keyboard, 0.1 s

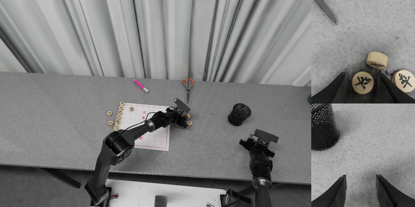R 480 826 343, 33 65 69, 90 -1 -43, 36. L 153 884 516, 52 71 47, 67 1 -75, 36. Camera 905, 0 82 57, 100 0 0

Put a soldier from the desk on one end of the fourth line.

R> x1 L> r1 x1
